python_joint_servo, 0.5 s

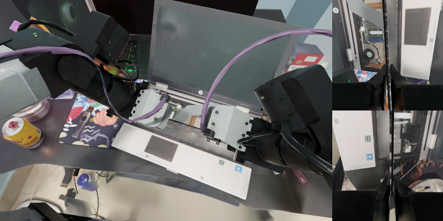R joints 38 67 57 -53 0 -41, 216 -140 149, 37 29 -88, 92 -23 31, 4. L joints -24 84 70 -56 27 83, 279 109 151, 11 -54 -84, -91 28 -30, 5. Camera 62 4 547, 49 11 -86, 12 -99 -6
right.servo_j([0.670, 1.161, 0.996, -0.921, 0.002, -0.716])
right.gripper.move(0.004)
left.servo_j([-0.412, 1.468, 1.223, -0.973, 0.466, 1.447])
left.gripper.move(0.005)

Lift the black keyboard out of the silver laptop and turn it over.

right.servo_j([0.871, 1.019, 0.743, -0.577, 0.455, -0.744])
right.gripper.move(0.000)
left.servo_j([-0.443, 1.233, 0.844, -0.374, 0.366, 1.438])
left.gripper.move(0.000)
